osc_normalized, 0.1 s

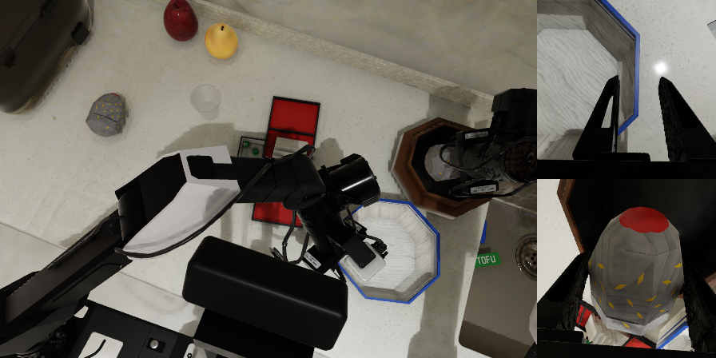R 483 -257 119, 32 8 -94, -84 -43 -32, 67. L 231 -126 111, -38 -60 -70, -84 54 0, 29. Camera 156 0 781, 27 8 -96, 32 -95 1

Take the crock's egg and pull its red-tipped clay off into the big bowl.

[-0.023, 0.033, 0.010, 0.003, -0.083, 0.076, -0.03, 0.000, 0.000, 0.000, 0.000, 0.000, 0.000, 0.41]
